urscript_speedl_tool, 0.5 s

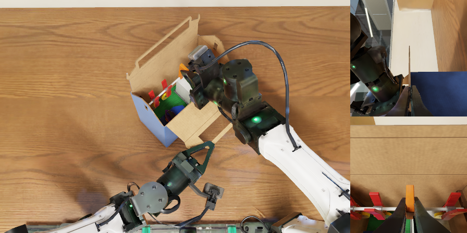R 27 650 335, -64 41 65, 71 1 70, 8. L 78 664 152, 72 0 70, -1 100 1, 3. Camera 883, 0 95 32, 100 0 0

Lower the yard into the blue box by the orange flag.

speedl(in_tool([0.013, -0.002, -0.004, 0.00, 0.00, 0.00]), a=5) # right
rq_move(172) # right
speedl(in_tool([0.000, -0.001, 0.000, -0.01, 0.00, 0.00]), a=5) # left
rq_move(255) # left
